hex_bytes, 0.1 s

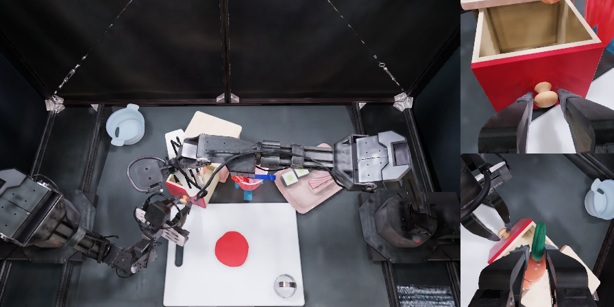R -148 748 327, -41 90 17, -37 -33 87, 11. L -146 882 289, 49 35 80, 85 1 -53, 23. Camera 937, -1 89 45, 100 2 0

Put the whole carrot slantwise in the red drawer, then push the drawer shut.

7D07FC83C800800800FFF800800800800800800FFF
